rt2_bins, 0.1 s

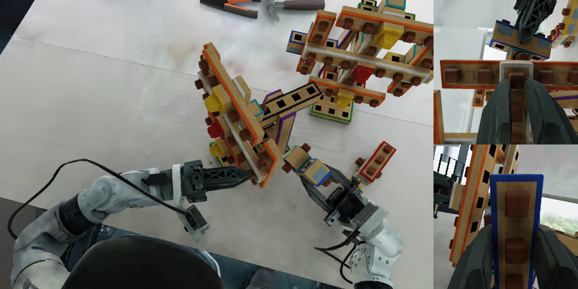R 280 -151 180, 40 85 35, 82 -50 29, 31. L 244 -38 190, 35 -94 2, 2 -1 -100, 13. Camera 90 -33 687, 37 9 -92, 24 -97 0

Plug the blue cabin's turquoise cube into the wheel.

0 130 130 131 127 127 126 255 128 128 128 128 128 128 255
